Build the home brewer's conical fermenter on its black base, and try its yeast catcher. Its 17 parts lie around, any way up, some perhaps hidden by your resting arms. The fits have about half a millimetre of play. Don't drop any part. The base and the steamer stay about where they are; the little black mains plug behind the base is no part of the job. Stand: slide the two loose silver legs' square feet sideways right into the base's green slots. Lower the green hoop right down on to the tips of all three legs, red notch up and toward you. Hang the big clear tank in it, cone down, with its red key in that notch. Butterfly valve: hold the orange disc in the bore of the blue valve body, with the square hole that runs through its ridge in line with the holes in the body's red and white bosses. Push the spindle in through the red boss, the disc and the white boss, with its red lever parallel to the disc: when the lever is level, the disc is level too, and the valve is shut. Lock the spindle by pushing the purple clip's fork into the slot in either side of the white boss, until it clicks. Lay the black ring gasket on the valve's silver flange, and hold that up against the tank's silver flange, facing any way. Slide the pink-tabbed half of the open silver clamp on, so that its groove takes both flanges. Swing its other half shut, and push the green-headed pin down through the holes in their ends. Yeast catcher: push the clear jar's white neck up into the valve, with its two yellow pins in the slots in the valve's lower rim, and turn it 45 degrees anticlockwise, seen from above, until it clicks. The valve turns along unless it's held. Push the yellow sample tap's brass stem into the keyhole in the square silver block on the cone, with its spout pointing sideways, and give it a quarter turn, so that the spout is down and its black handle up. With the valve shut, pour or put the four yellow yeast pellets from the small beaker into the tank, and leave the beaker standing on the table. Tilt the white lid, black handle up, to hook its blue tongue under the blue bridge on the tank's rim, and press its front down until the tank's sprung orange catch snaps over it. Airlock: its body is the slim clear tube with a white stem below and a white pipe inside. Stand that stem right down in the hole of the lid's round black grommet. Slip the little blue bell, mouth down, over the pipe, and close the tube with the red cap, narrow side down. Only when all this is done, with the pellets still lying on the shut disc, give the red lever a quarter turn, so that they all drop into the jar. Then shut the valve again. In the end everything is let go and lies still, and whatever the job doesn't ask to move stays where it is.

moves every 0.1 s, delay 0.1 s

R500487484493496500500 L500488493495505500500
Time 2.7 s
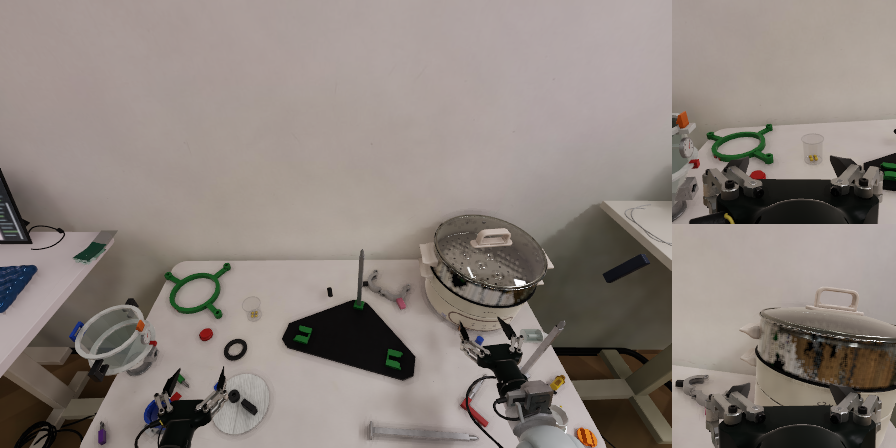C540 R581667361498516599599489504090e596634197 L423668332492526596600508506090e426631170

R499473469487492499500 L501477486491509500500
R503464461487491497500 L497466483491510501500e447472487
R504470459487491498500 L497468482491511501500e445469490
R506481459489493498500 L493476482492510502500
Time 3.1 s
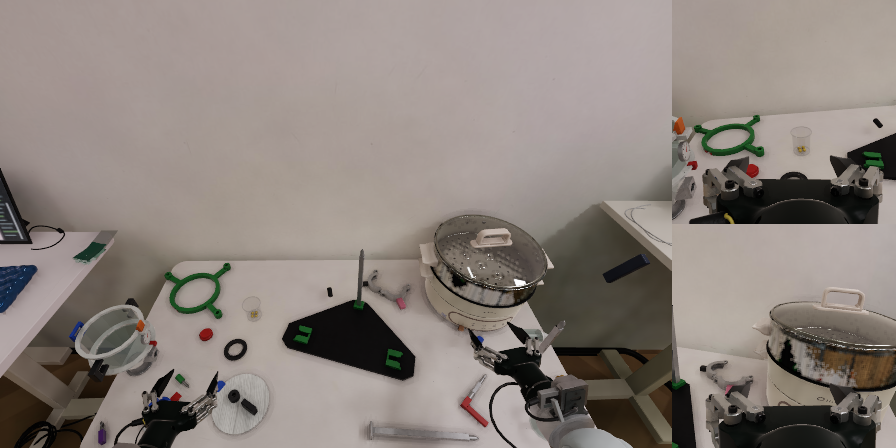C540 R581658347487535593598492517090e605623189 L423660326506540592599507491090e414624167

R509487462491494498500 L489483483493508501500
R508495464491495499500 L487489484494506501500
R511496464493496498500 L484491483495506501500
R511497463493496498500 L482494481494506501500e477470491
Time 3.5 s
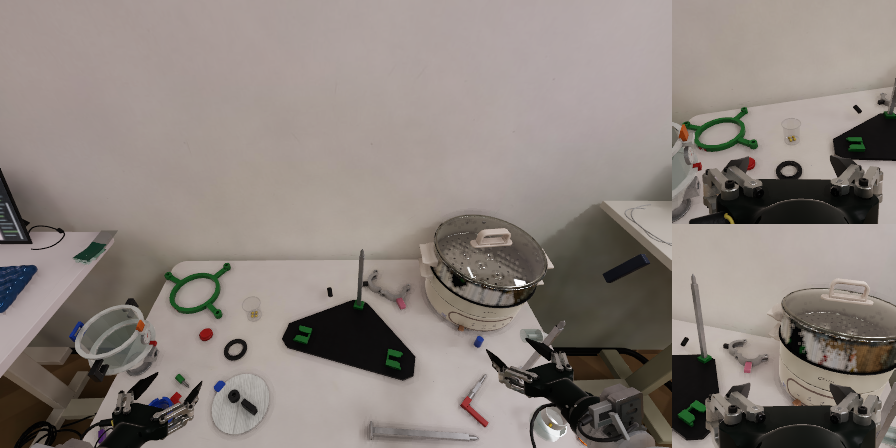C540 R584653333481545587597493525090e609609178 L419654319515547587598506480090e403614164

R511500463492497499500 L479496481494505502500e476468492
R512500464493497499500 L479498480494506502500
R513501463493497499500 L477499478494506501500
R513502466494498499500 L475500480494505501500
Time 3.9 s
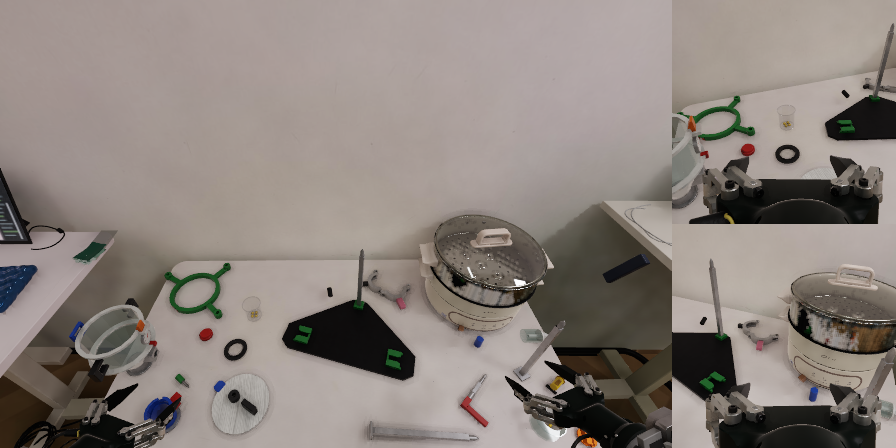C540 R587653319476553581595495531090e607599169 L411653311522554581595504471090e396603161

R513502466494498500500 L475501480494504501500
R513502464494497500500 L475502480494505501500
R514501467494498499500e492473482 L476502481495505501500e487472497
R511502478496499499500e496480489 L483501488497502501500e490479498
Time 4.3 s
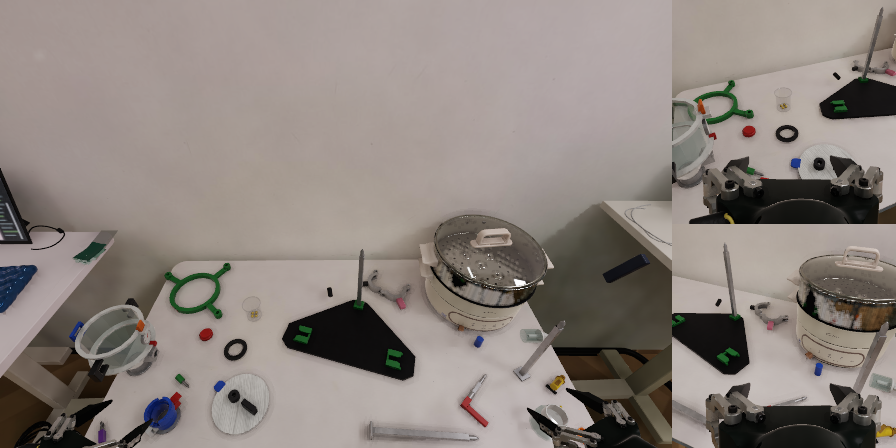C540 R591653306473560576594497535090e603591161 L403653304528560575593503463090e392594159

R507501482497499499500 L487502489496502501500
R506501482497499500500 L489501489497503500500
R507501483497499500500 L487501490497502500500
R506501486497499499500 L489502491498501500500
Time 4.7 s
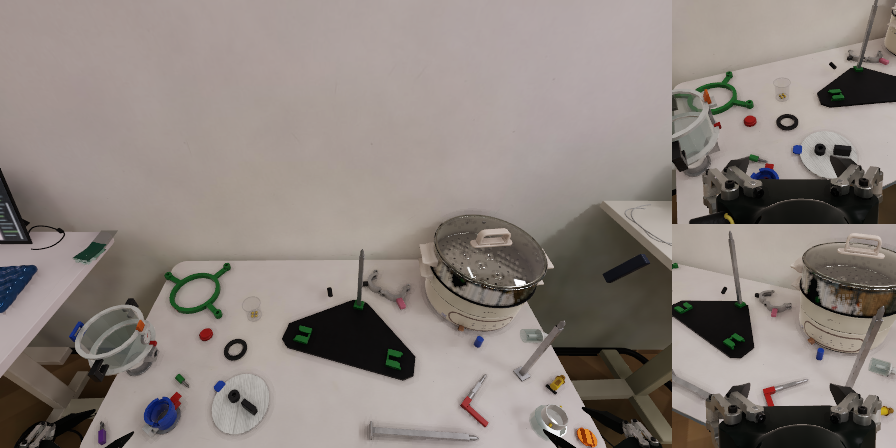C540 R593653300471562573593499538090e601586158 L398653300530563572592501461090e389589158

R506501489 L492501493498502501500
R504501490 L493501494
R503500491499499500500 L494501495498501500500
R503500492 L495501495
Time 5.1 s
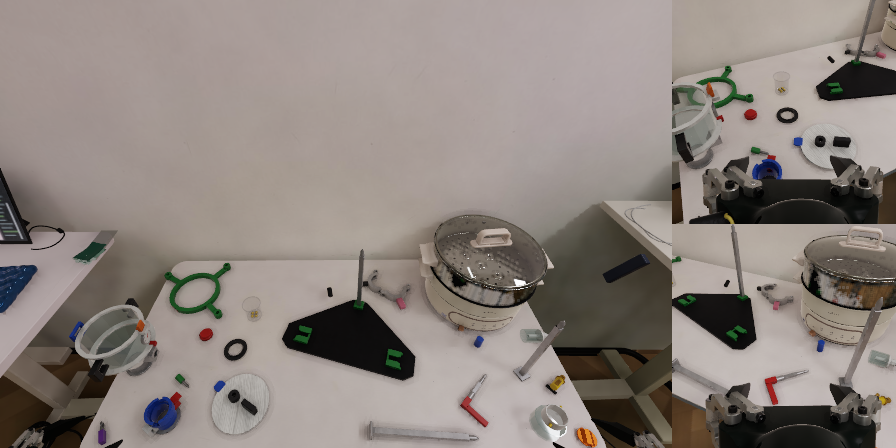C540 R594653296471564571592499539090e600583156 L396653298531565570591501459090e389586158

R505500493498500500500 L494500496499501500500
R504501493 L495500496e495491501
R503500495 L496501497e496492501
R502501498 L498502498
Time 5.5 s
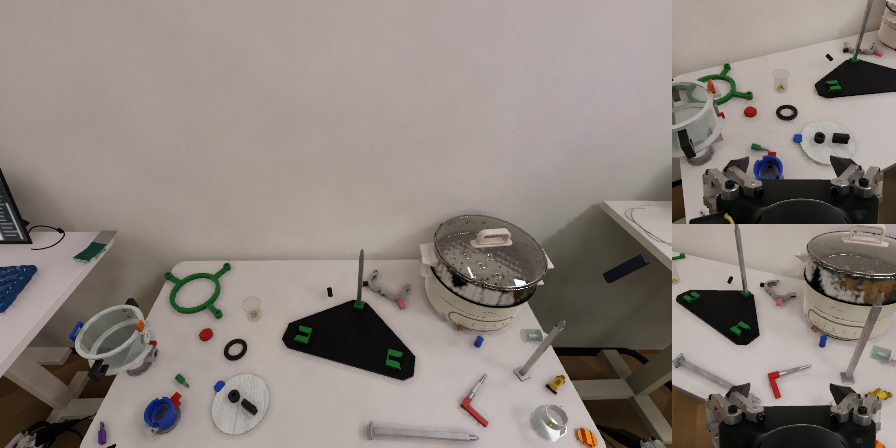C540 R595653293470565570592500539090e599582155 L394653297532565569591500458090e388585158

hold
hold
hold
R489508503500494499460
R476517506500488499460
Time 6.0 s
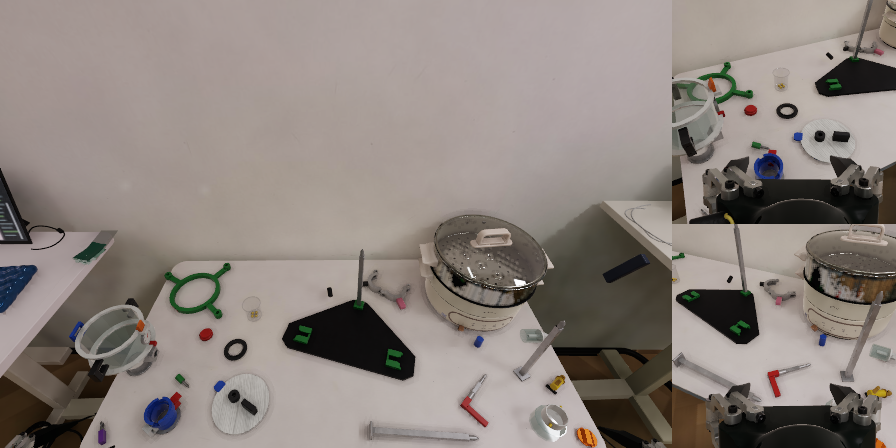C540 R594655293469565569591499541080e601582156 L394653297532565569591500458090e388584158

R471519507499487500460
R471519507499487501472
R469519508500485500484
R472518508500486500493
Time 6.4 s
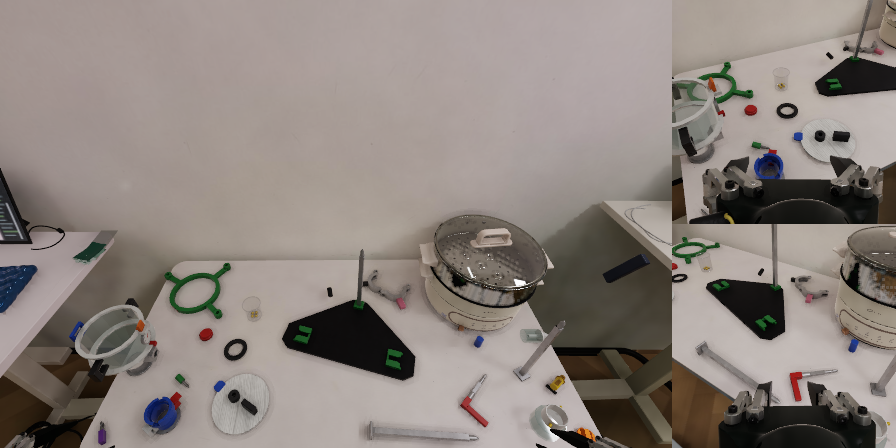C540 R583662296457566562582499557035e609583164 L394653297532565569591500458090e388584158

R471518508500487500500
R470520508500486500500
R471519508500487500500
R472519509500487499500
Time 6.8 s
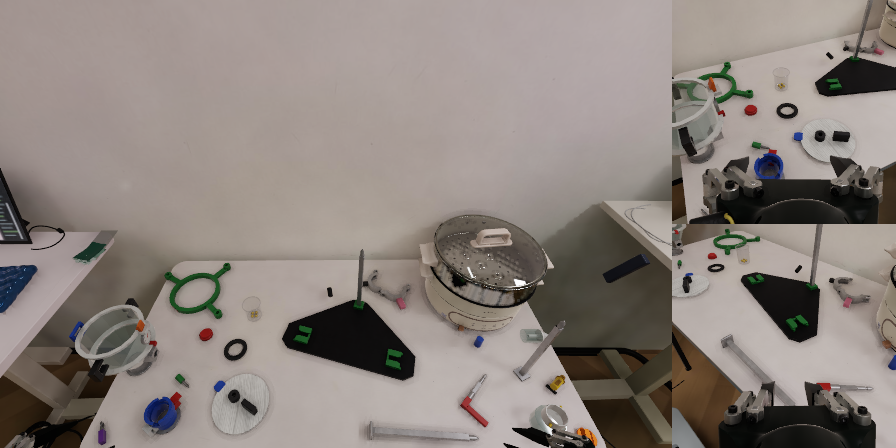C540 R571670299446566553570500571034e619584177 L394653297532565569591500458090e388584158

R470519509500486499500
R472517508500486500500
R473518508500486499500
R472520509499486499500
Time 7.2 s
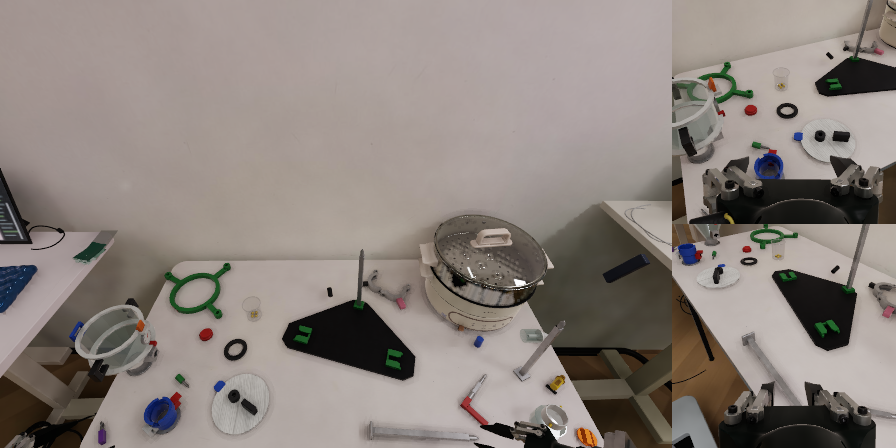C540 R559679302437566541555500584034e629582197 L394653297532565569591500458090e388584158

R473518508499486499500
R475518509500486498500e510501553
R474519510501485498500e495541523
R472515515502486500500
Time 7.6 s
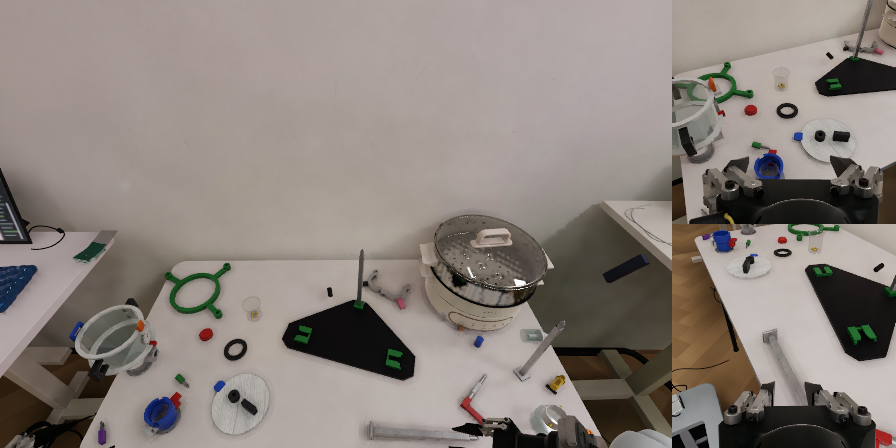C540 R551687301432568528539501592034e632586212 L394653297532565569591500458090e388584158

R466513521502487502500
R466512521502488502500
R470510518502490502500
R480505513502494501500
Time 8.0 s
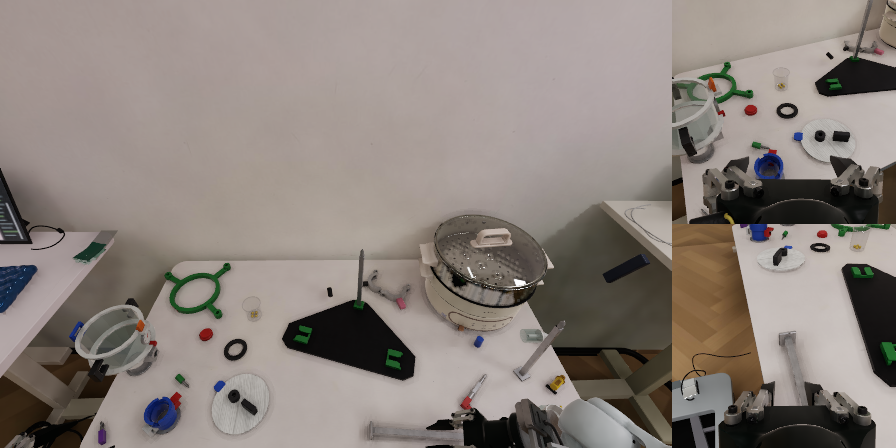C540 R539693306428567515522501598034e626605217 L394653297532565569591500458090e388584158

R484505510501495501500
R486507507500494500500
R485507507500495500500
R487504507501496501500
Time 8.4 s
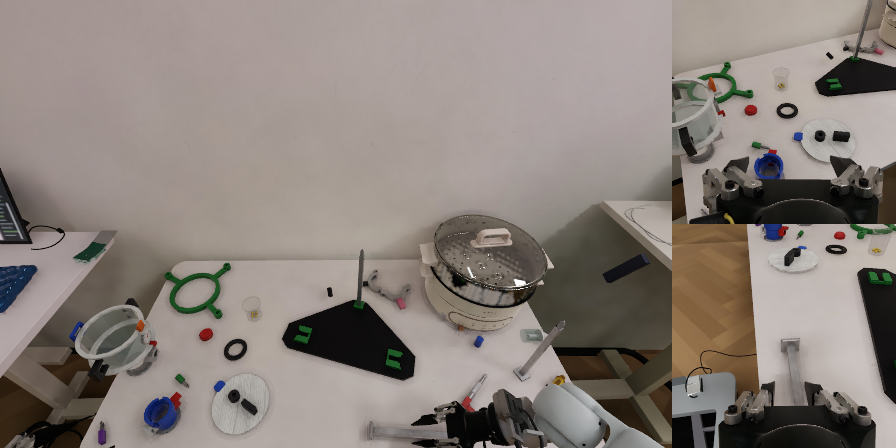C540 R534696308427567510514500599034e622613222 L394653297532565569591500458090e388584158

R490504505501497501500
R492504504500497500500
R493503503500497500500
R493503504500497500500
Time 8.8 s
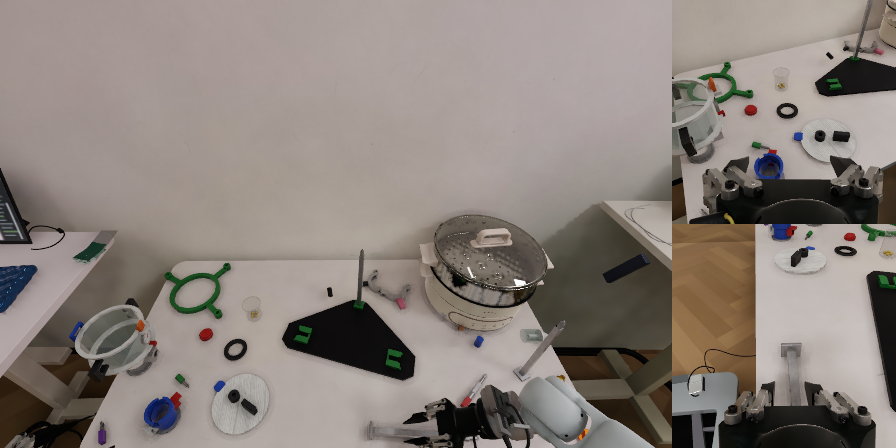C540 R531698309426567507509500600034e619617225 L394653297532565569591500458090e388584158

R493504503500497500500
R494502504
R496500503
R498499502
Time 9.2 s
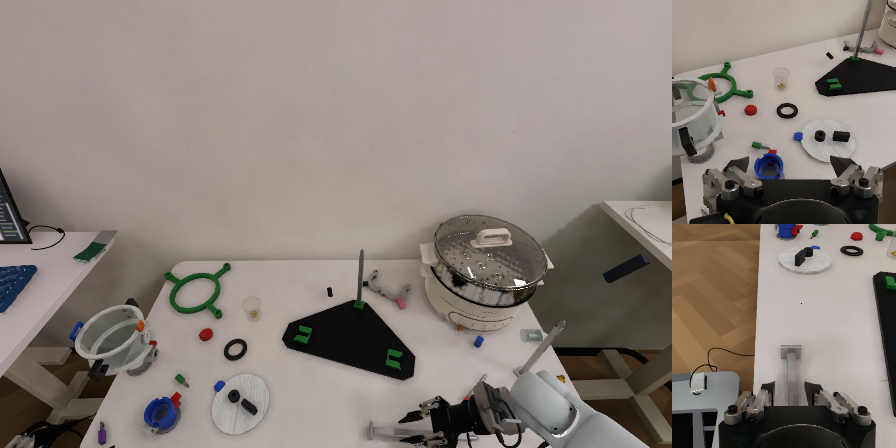C540 R529699310426567505507500600034e618619227 L394653297532565569591500458090e388584158

R499500501
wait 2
R494505501
R489510502501499500500
R486511502
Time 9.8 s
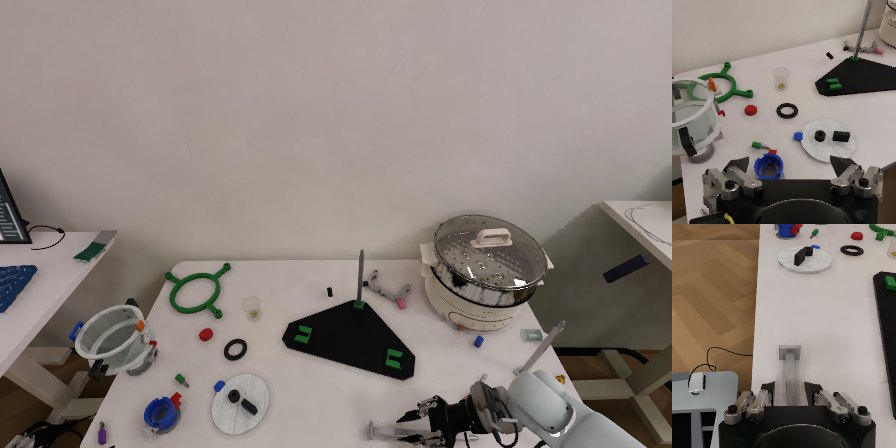C540 R527701310426568505506500600034e617621228 L394653297532565569591500458090e388584158

R488508503
R493504502
R495504502
R495505501
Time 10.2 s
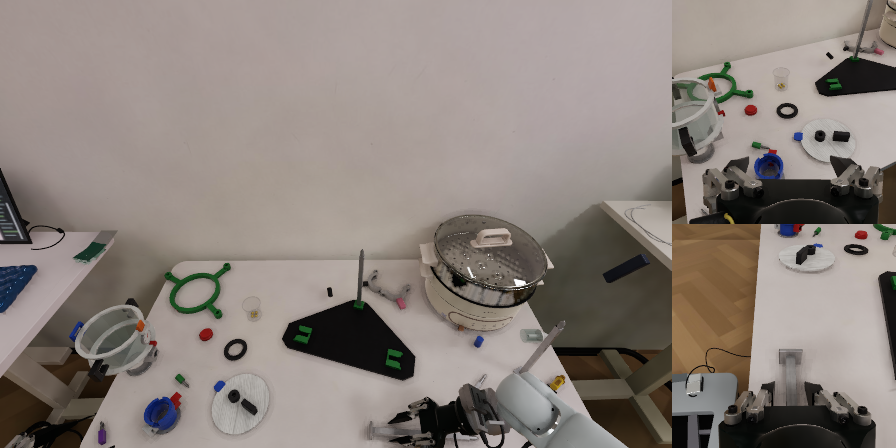C540 R524704311426567505506499600034e614624229 L394653297532565569591500458090e388584158

R494505501
R494505501
R494505501
R494505501
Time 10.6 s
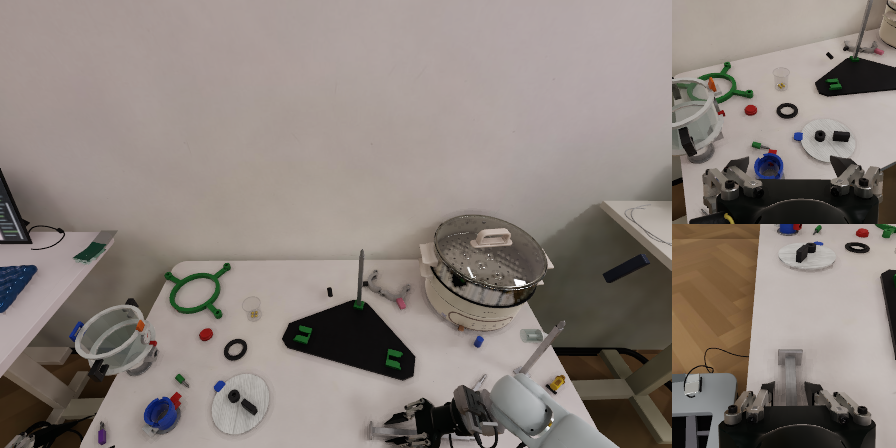C540 R522706311426567505506499600034e613625229 L394653297532565569591500458090e388584158

R497503501
hold
hold
hold
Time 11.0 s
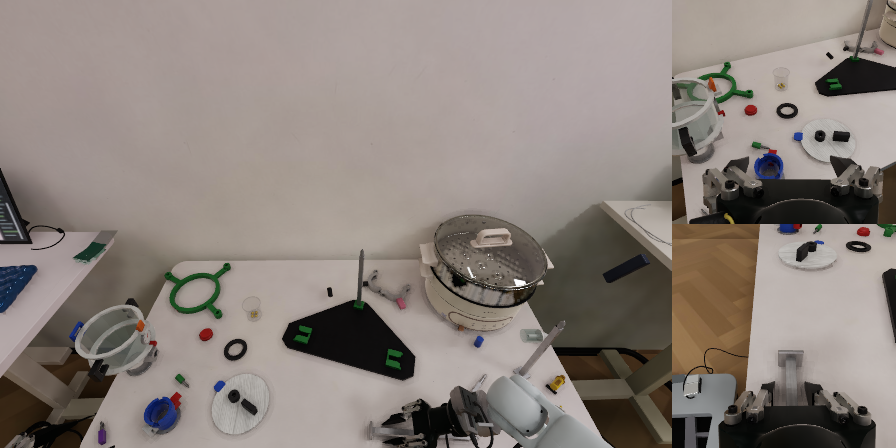C540 R521706311426567505506500600034e612626230 L394653297532565569591500458090e388584158

R500500501500500500465
R500500500500500500465
R500500500500500500476
R500500500500500500489
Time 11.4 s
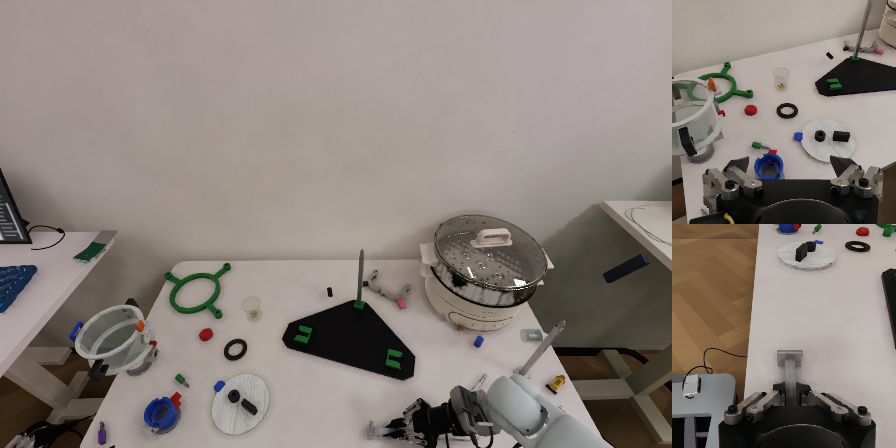C540 R521706311426567505506499600012e613625230 L394653297532565569591500458090e388584158

R500500499500500500489
R500500499500500500488
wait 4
R500484500
R500468500
R496458507506495499490
R493459510510491498490
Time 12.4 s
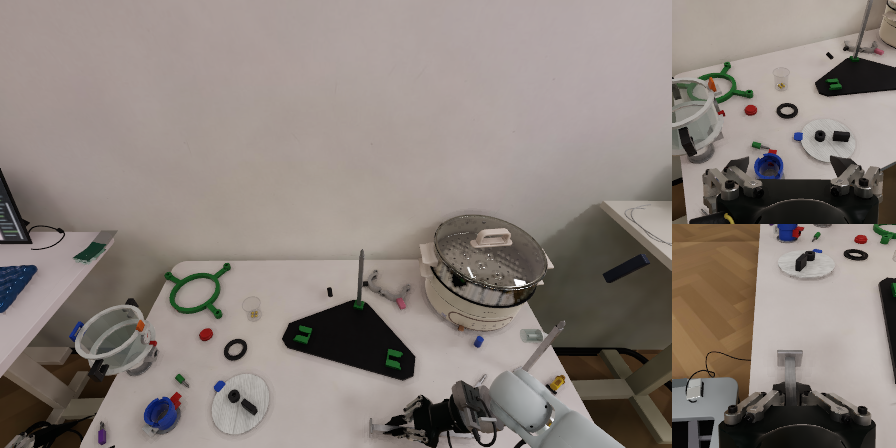C540 R520697311426568504504498600012e614623230 L394653297532565569591500458090e388584158

R489466514512489498490
R489473516512489498490
R486480516513488499490
R483483517515487499490
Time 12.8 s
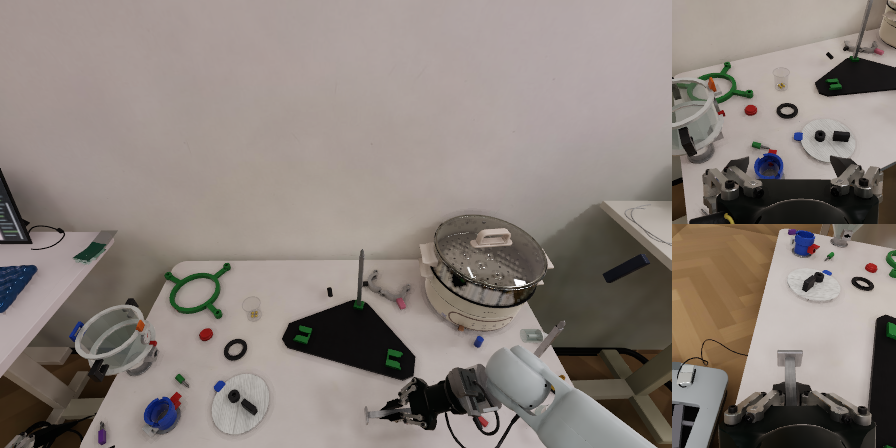C540 R516687316428569504488482598012e615622235 L394653297532565569591500458090e388584158

R485489514512489499490
R487492512509491499490
R490494511509492499490
R490494511509492499490
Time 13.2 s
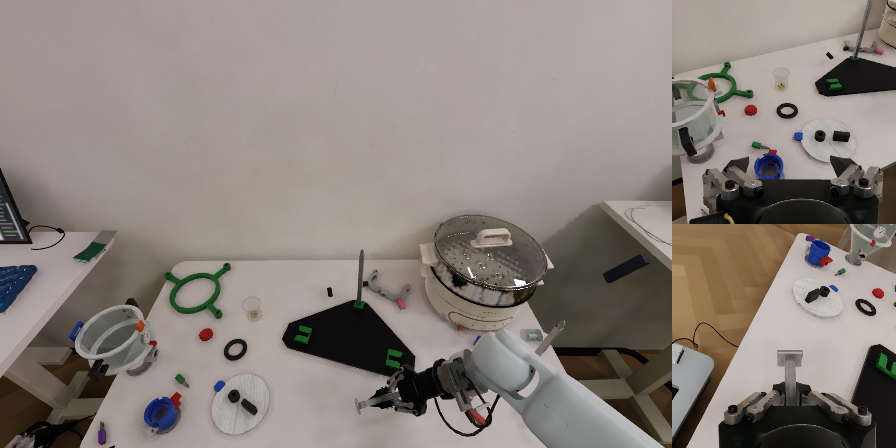C540 R512685320429570504474468591012e613623240 L394653297532565569591500458090e388584158

R490495511508492499490
R490496511508493499490
R490496511508493499490
R490497510508492500490
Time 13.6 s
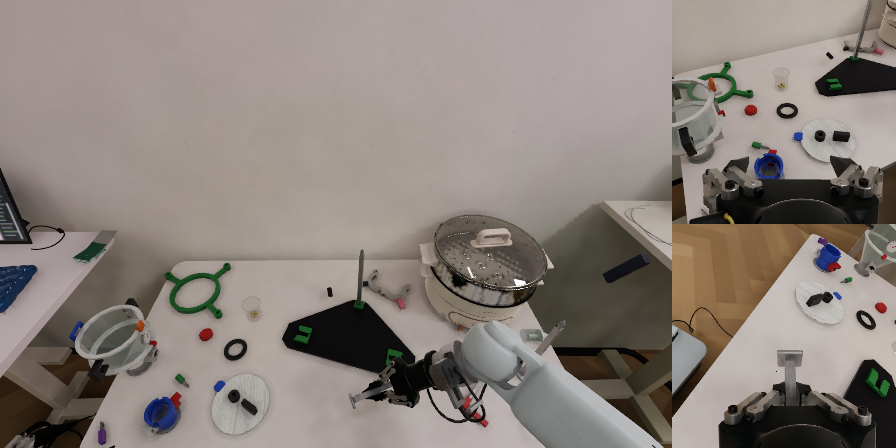C540 R509684323430572505464459584012e611624245 L394653297532565569591500458090e388584158

R488497513511490499490
R486497516513488498490
R484495516512488499490
R485496516512489499490
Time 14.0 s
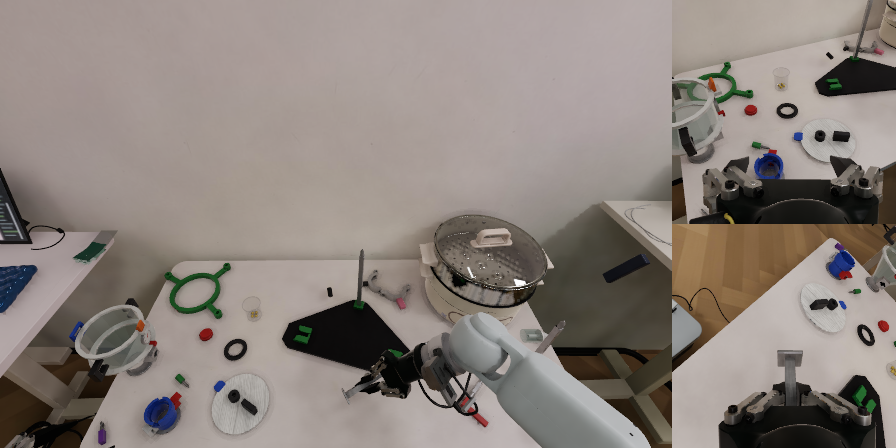C540 R504683328431572505450448569012e608626250 L394653297532565569591500458090e388584158

R485498516513489498490
R484497516513488498490
R483496516513487499490
R483497517514487499490
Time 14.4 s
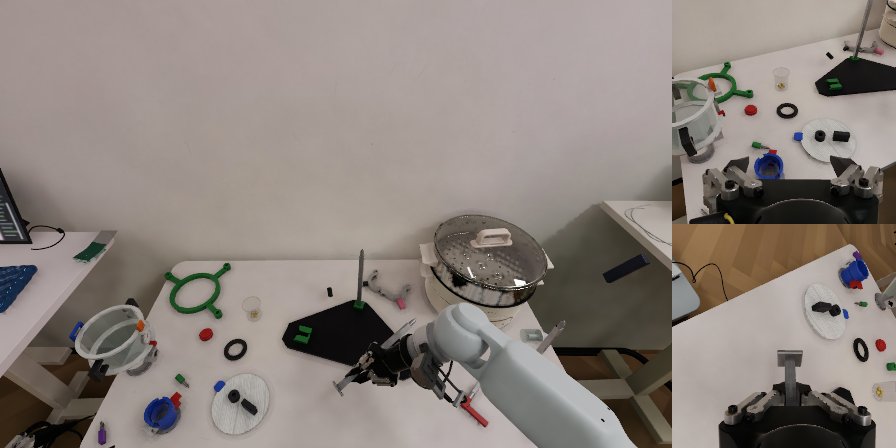C540 R499683333433574507438439549012e603627256 L394653297532565569591500458090e388584158

R483498517514487498490
R483497516514487498490
R483496517514487499490e494491522
R483497517513487499490e496487524
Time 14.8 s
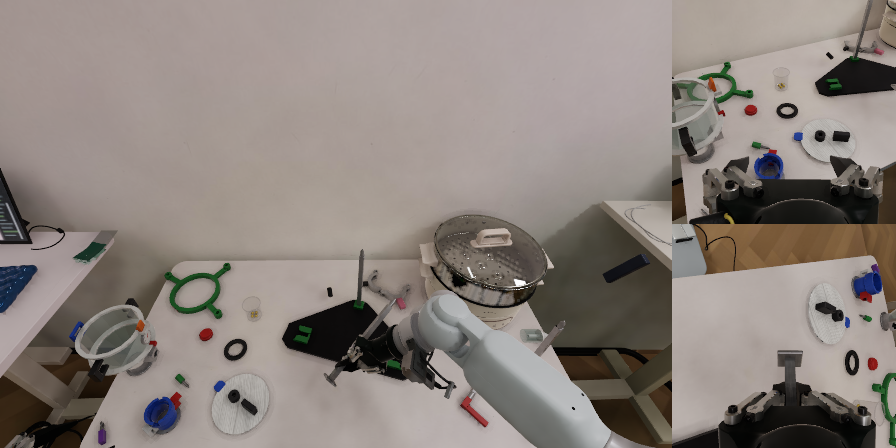C540 R493683339433573509430433523012e599627262 L394653297532565569591500458090e388584158

R487498517514487497490
R486497518514487497490
R483497515513487498490e493488522
R482497516513487498490e498477528
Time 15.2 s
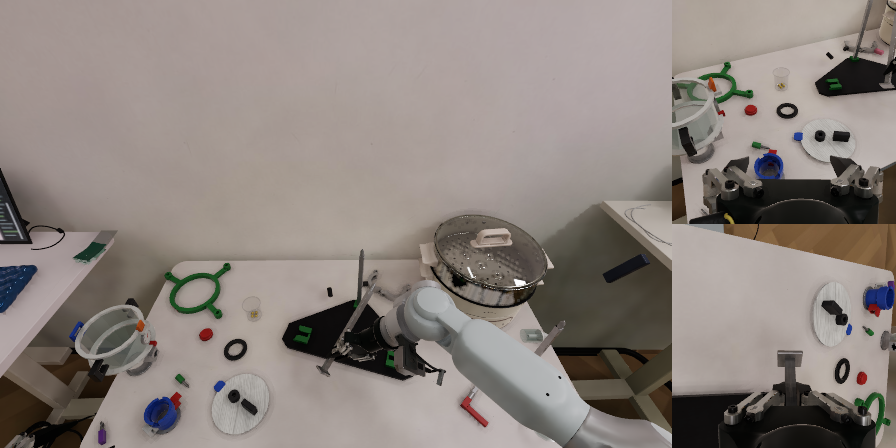C540 R487683345434574511425433497012e597623270 L394653297532565569591500458090e388584158

R486498517514487497490
R489497519515487497490
R486497517514487497490e494478525
R486498517514487497490
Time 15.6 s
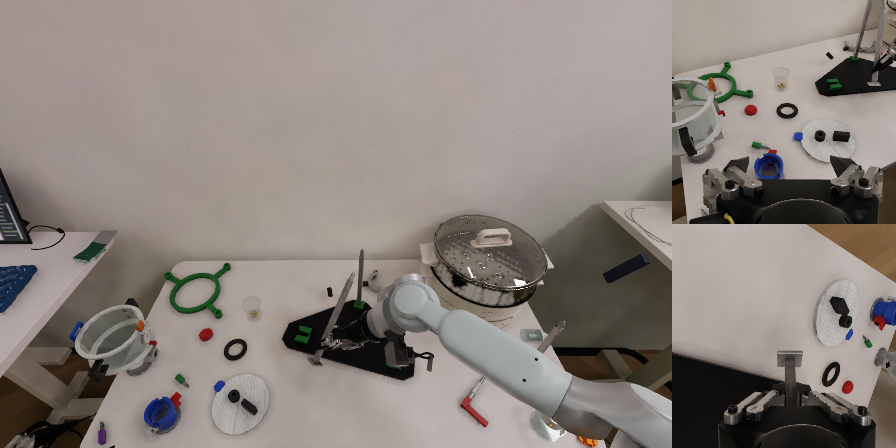C540 R482684350434574513426439471012e595616279 L394653297532565569591500458090e388584158

R486497517514487498490
R487498515512488498490e491479522
R486498514512489498490e491474524
R488497518514488497490
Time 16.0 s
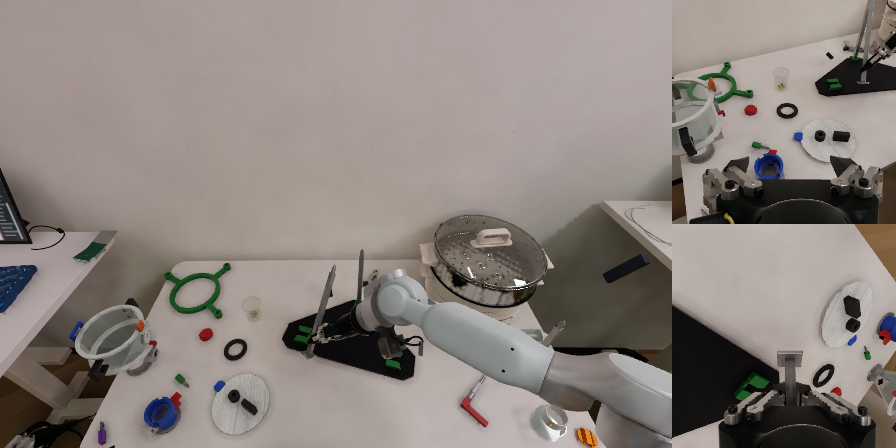C540 R476684355434573515432449448012e592610286 L394653297532565569591500458090e388584158

R489498515511490497490
R490499512509492498490
R490498511508493499490e491477517
R491499511508493499490e491474518
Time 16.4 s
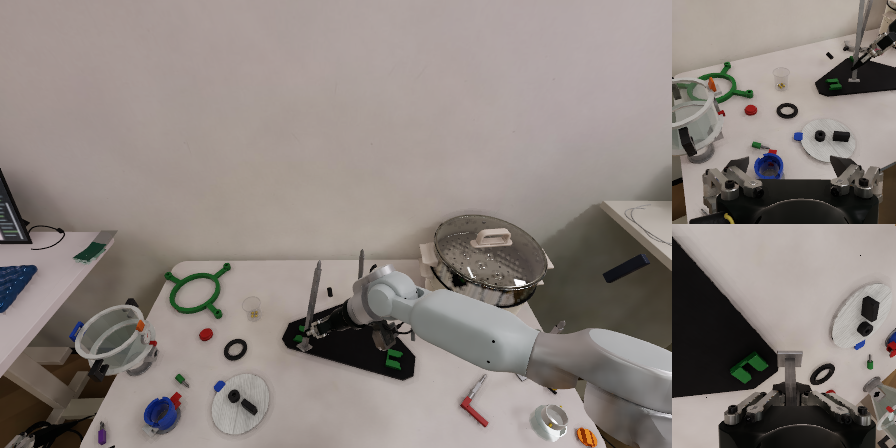C540 R472684359433572516438458434012e589604292 L394653297532565569591500458090e388584158

R494499513509492497490
R492499512509492498490
R490499511509492498490
R491500511508493498490e487487511
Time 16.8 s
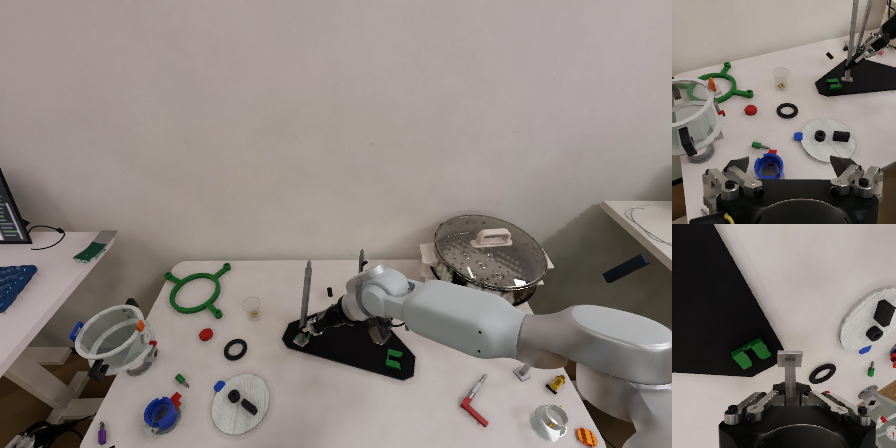C540 R470685363434573517445468422012e585598297 L394653297532565569591500458090e388584158

R490500511508493499490e487487511
R492501511509493498490
R492502511508493498490
R491502510508493499490
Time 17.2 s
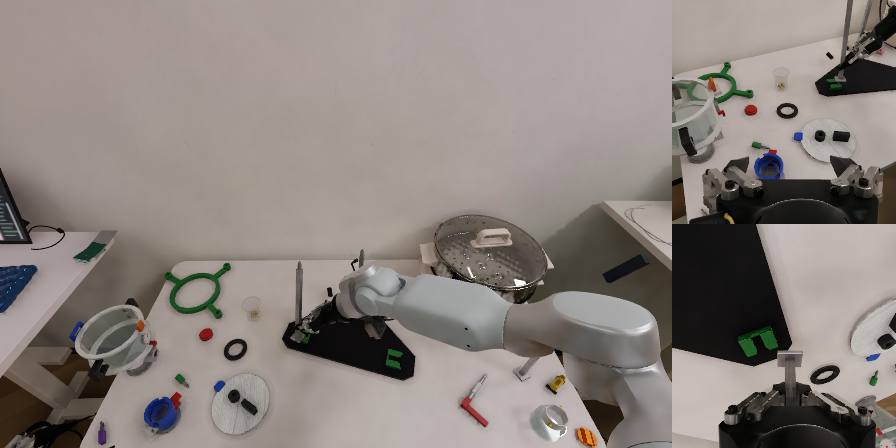C540 R466686366433572518453478414012e580595300 L394653297532565569591500458090e388584158

R489506513510491499490
R489509512510490498490
R492508510507494498490
R493506508505496499490
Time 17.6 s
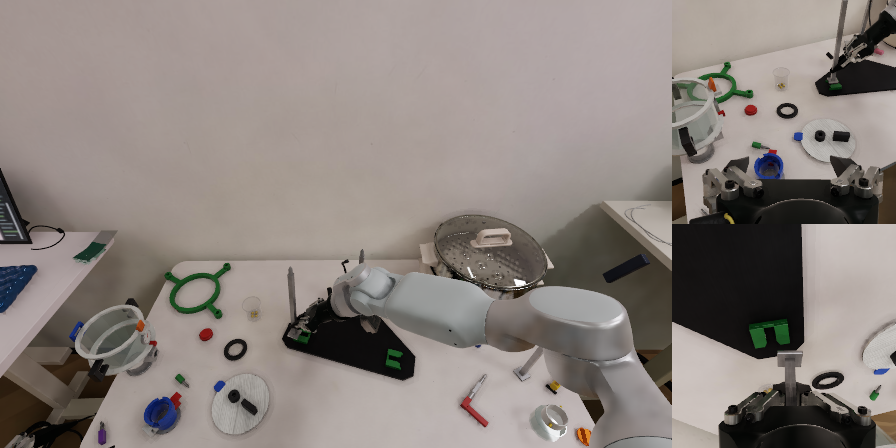C540 R463689370433571519463490408012e575595302 L394653297532565569591500458090e388584158

R494506507505496500490
R494507506504496499490
R495507504503497499490
R495505505504497500490
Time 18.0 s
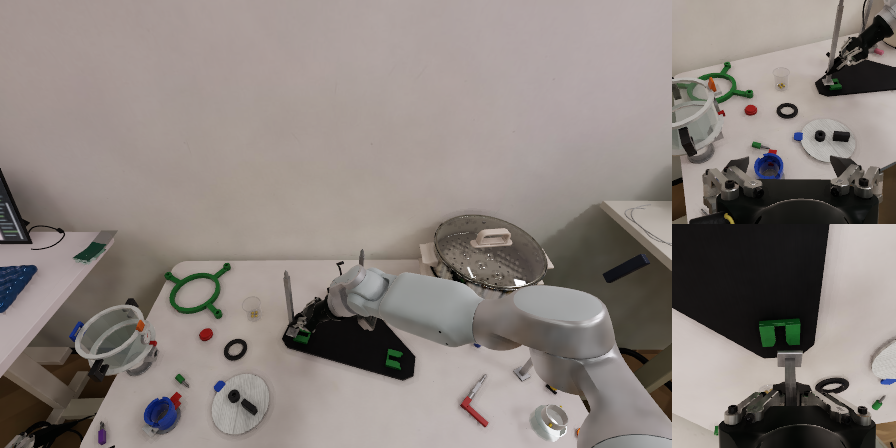C540 R461692372432571520468495405012e571596303 L394653297532565569591500458090e388584158

R496506504504497500490
R496507504503497499490
R496505503502497499490
R497501502
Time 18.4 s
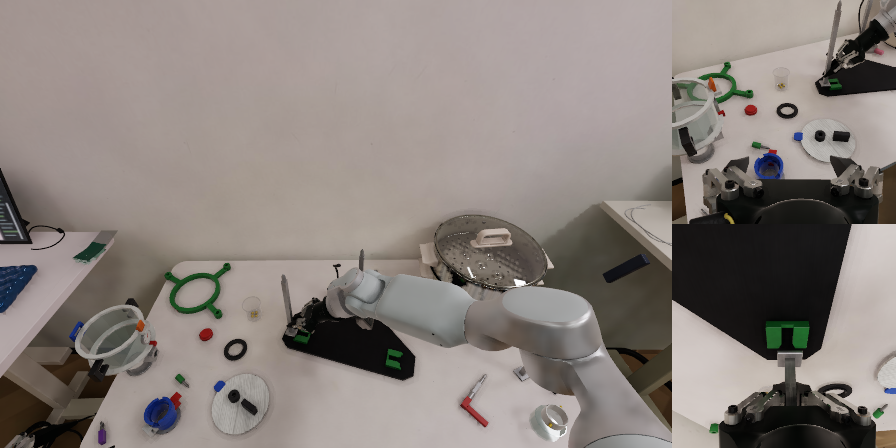C540 R460694373432570520472500404012e568597304 L394653297532565569591500458090e388584158

R498500502
R499499501
Re501504498
hold
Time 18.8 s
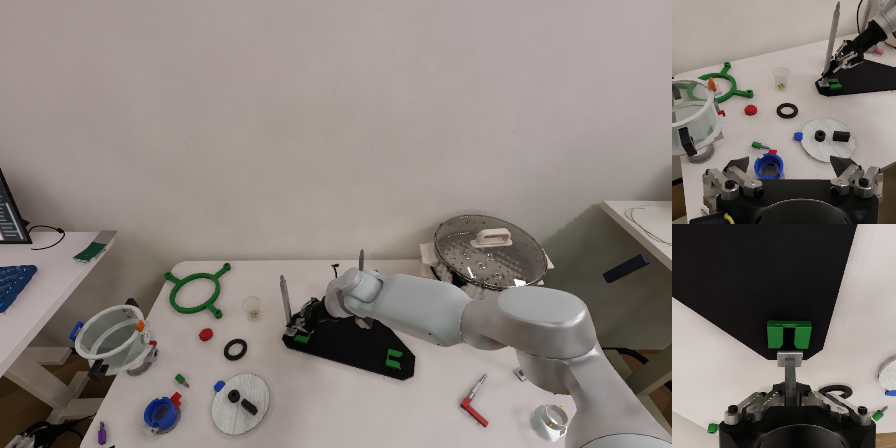C540 R460695373432571520473500404012e568597304 L394653297532565569591500458090e388584158

hold
hold
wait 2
R500503502
R500508503500501499490
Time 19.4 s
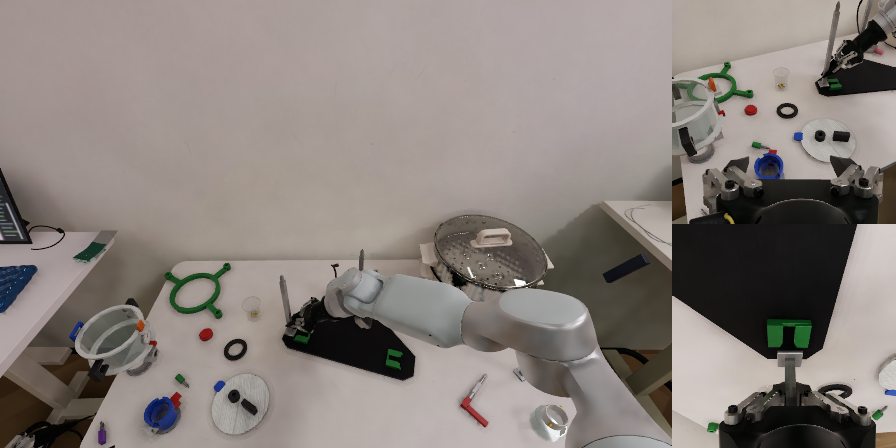C540 R460695374432570520472500404012e567598303 L394653297532565569591500458090e388584158

R500508502
R499505499
R501505499
R503504499
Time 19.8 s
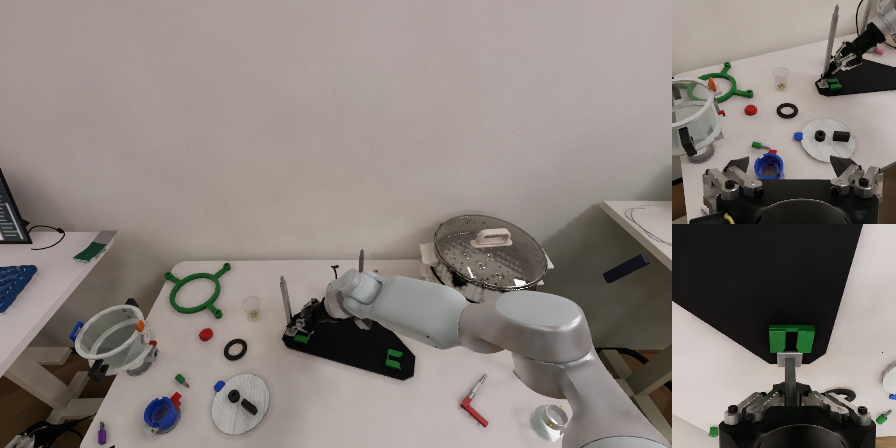C540 R460697374432571520471500404012e567599303 L394653297532565569591500458090e388584158

R505502498
R507501498
R508501498
R505501499
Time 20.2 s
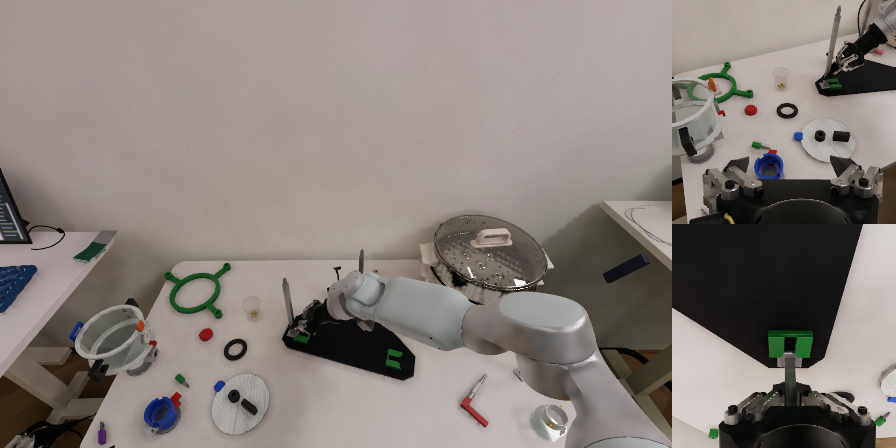C540 R462697373432571520471500404012e568599303 L394653297532565569591500458090e388584158

R503501500
hold
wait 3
R505501499500500499506
R509501498
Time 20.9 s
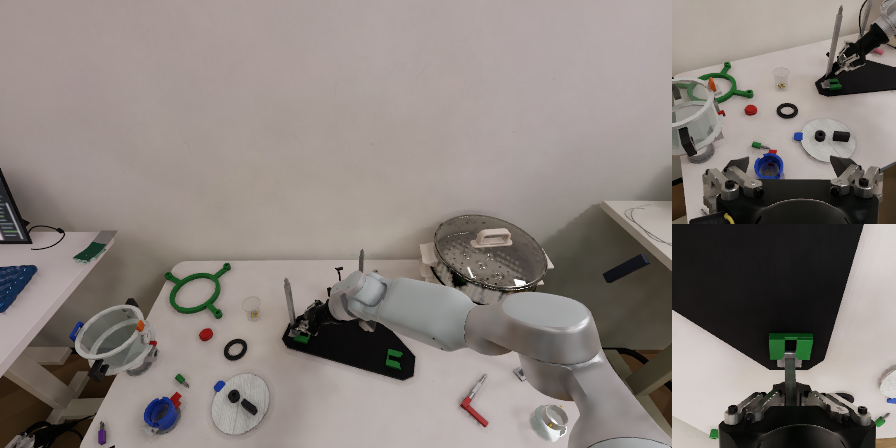C540 R463697373432571520472500404012e570599303 L394653297532565569591500458090e388584158

R511501497
R510500498
R508500498499500499500
R508500498
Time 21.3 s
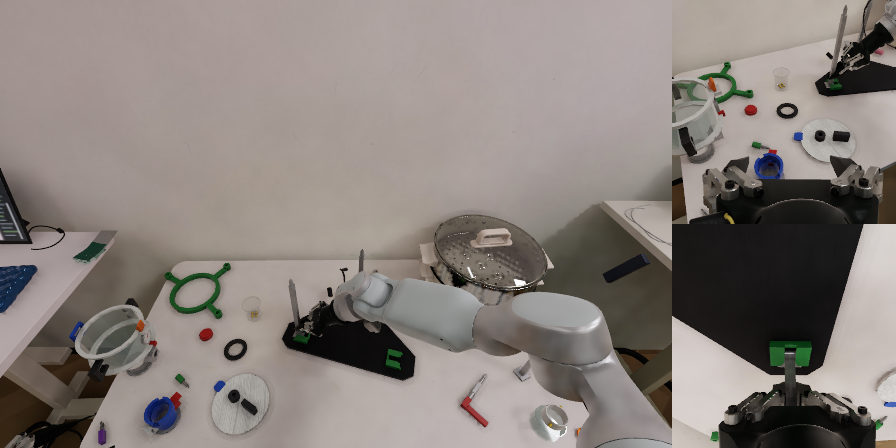C540 R466697372433571520472500404012e572598302 L394653297532565569591500458090e388584158

R508500498
R507500498
R504500499
R502500500
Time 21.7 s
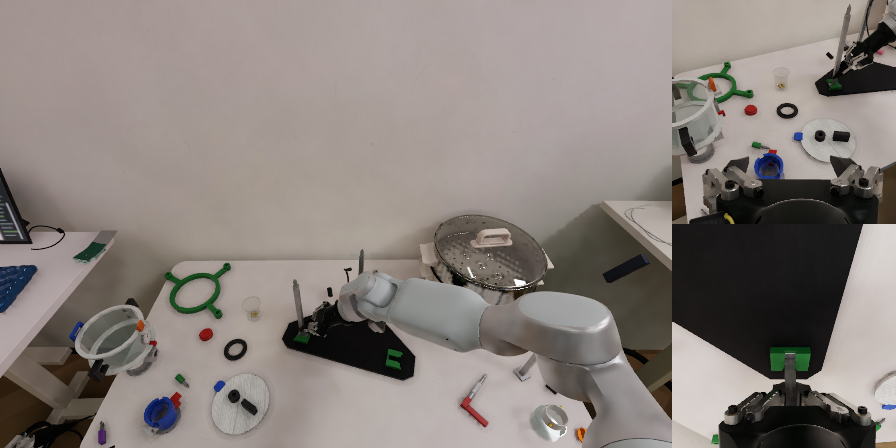C540 R468697372433572519472500404012e574598302 L394653297532565569591500458090e388584158

hold
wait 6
R501500500500499500520
R501500500500500500520
R499500501501500500515
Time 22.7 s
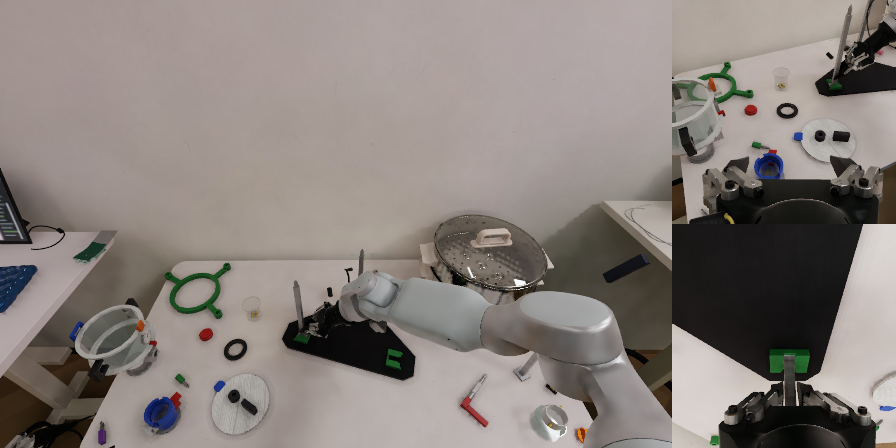C540 R470697372434572519472500404027e574597302 L394653297532565569591500458090e388584158

R497499499500500500505
R497499498
R497499499
R497499500
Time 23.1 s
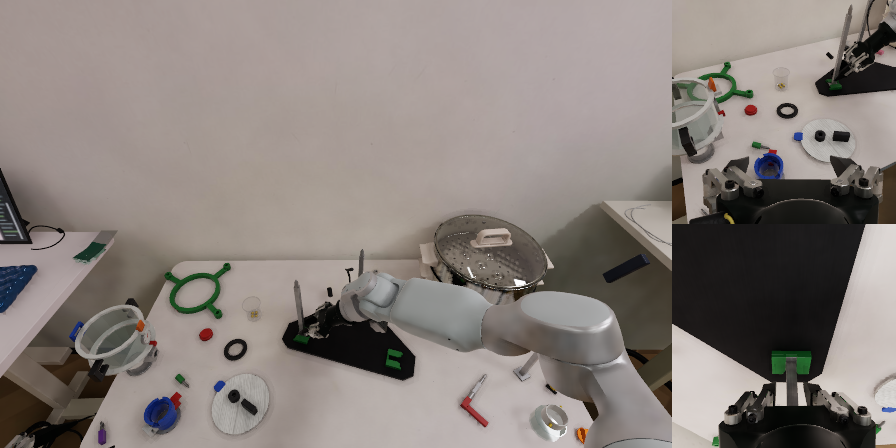C540 R469697371434572519472500404031e574597302 L394653297532565569591500458090e388584158

hold
hold
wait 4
R513487496
R526474493
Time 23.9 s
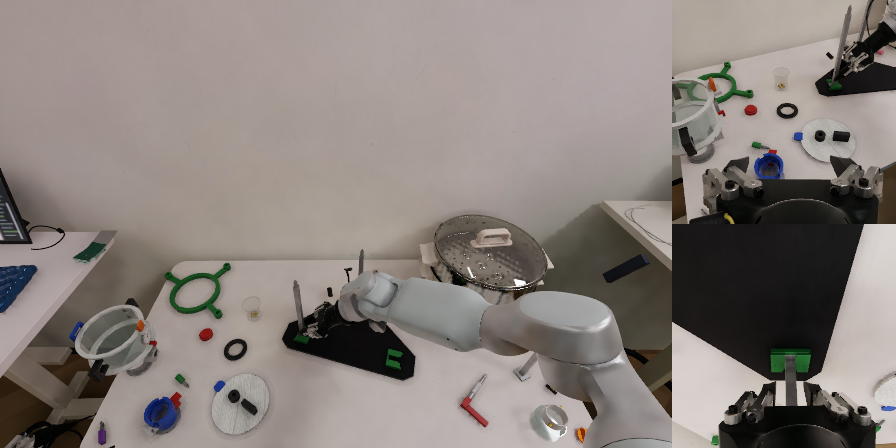C540 R469696370433572519472499404031e577596301 L394653297532565569591500458090e388584158

R538477494500503500500
R541488495500506499500
R536497492499505499500
R535498491499505499500
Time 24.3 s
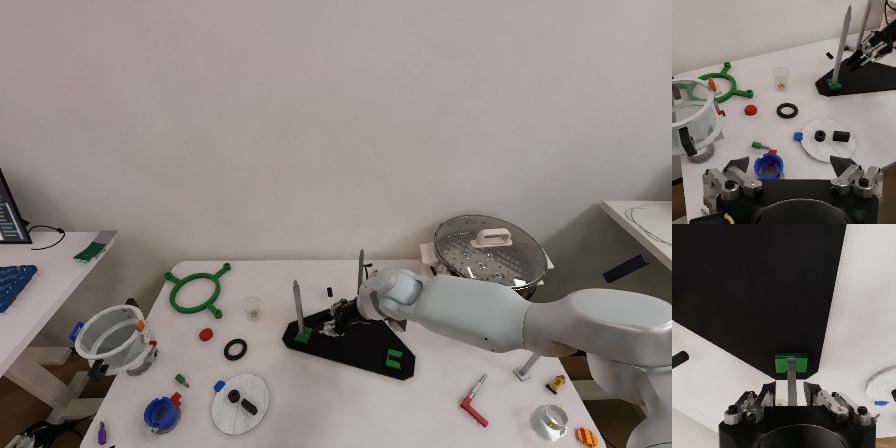C540 R483689368435573522467499406031e589591297 L394653297532565569591500458090e388584158

R538499491499507498500
R539500490498507498500
R538500489498506499500
R538500489499507499500
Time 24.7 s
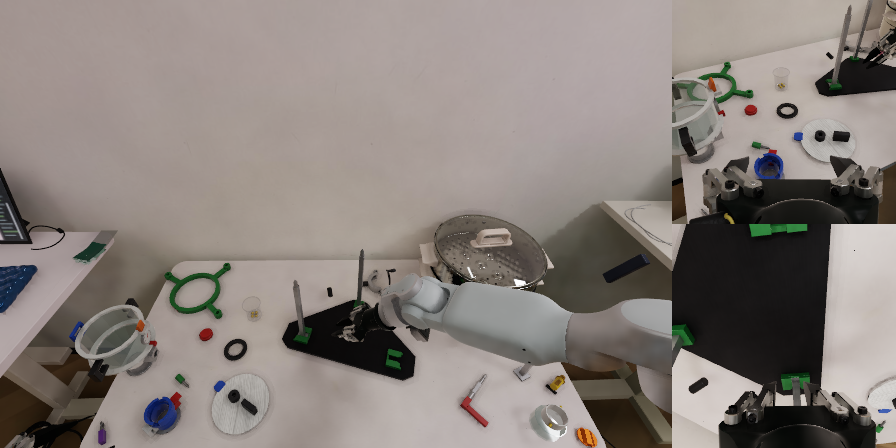C540 R497689365439574527459499409031e600589291 L394653297532565569591500458090e388584158

R538501488498507499500
R537501485498506499500
R538502485498507498500
R537502484498507498500
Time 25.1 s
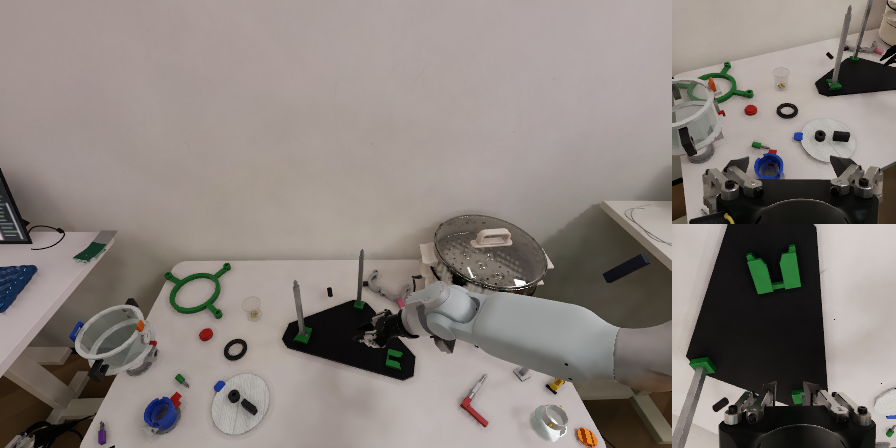C540 R511688360443576531450498413031e609586283 L394653297532565569591500458090e388584158

R536501484498506499500
R537502483498506499500
R537502483498507498500
R537502483498507498500
